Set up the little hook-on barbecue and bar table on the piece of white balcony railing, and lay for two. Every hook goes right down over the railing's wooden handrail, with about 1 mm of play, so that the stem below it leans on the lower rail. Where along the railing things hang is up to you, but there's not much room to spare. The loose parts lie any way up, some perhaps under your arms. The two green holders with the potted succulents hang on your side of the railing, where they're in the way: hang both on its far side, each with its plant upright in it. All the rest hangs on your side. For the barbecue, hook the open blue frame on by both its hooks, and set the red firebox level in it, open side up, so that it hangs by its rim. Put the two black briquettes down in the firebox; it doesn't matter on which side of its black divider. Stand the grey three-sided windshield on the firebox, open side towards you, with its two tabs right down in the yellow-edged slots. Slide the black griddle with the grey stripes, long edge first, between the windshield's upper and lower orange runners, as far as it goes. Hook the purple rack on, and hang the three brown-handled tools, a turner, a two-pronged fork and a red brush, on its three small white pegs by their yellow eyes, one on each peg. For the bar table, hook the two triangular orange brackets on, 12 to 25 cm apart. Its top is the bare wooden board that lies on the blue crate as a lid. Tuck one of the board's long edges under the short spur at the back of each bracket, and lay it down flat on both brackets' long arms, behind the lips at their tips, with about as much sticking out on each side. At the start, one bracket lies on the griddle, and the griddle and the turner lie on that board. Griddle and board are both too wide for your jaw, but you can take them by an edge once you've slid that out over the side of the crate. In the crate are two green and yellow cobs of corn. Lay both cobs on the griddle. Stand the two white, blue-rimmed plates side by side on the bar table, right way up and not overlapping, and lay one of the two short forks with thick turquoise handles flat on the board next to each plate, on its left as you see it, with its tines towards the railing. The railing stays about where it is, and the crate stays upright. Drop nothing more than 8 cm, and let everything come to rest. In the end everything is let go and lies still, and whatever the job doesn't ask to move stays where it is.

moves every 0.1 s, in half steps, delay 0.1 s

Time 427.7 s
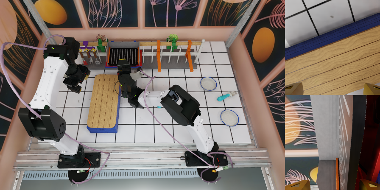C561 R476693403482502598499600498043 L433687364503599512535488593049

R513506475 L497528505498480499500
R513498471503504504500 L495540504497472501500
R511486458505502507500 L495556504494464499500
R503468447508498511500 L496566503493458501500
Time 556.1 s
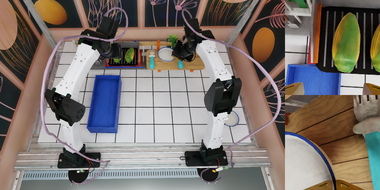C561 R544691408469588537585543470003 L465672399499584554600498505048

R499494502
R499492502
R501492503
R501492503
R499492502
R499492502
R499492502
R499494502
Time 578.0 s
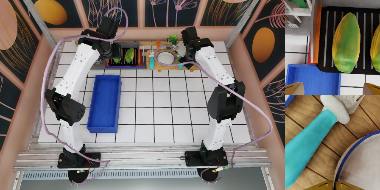C561 R564695405514589544568459561003 L465672399499584554600498505048

R500528509
R500526509
R500522509
R500518509
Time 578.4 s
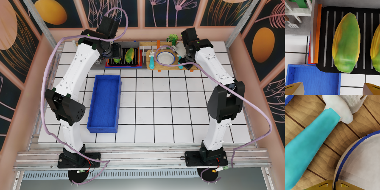C561 R564696405513589544568460561003 L465672399499584554600498505048

R498518508
R499520506
R499520506
R500518504
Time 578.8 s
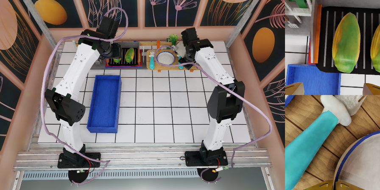C561 R564696405513588545568459561003 L465672399499584554600498505048

R500514504
R501514503
R499514502
R499512502
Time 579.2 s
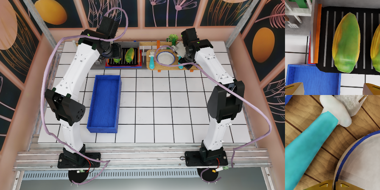C561 R564697406513588545568459560003 L465672399499584554600498505048

R500506500
hold
hold
R500498500500498500514
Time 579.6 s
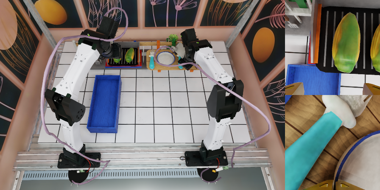C561 R564698406514589543568460561003 L465672399499584554600498505048

R500498500500498500508
R500498500500498500505
hold
hold
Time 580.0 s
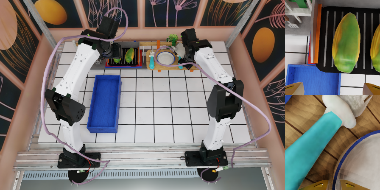C561 R564698406513589543568460561010 L465672399499584554600498505048

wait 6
R500488491498500499500
R500478484
R494458477
R491438470
R490420468503500499500
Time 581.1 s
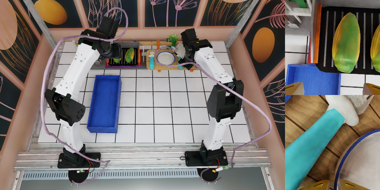C561 R564698405513590542568460562010 L465672399499584554600498505048

R490414463
R486418458505500503500
R482412457508502506500
R481416460513506514500
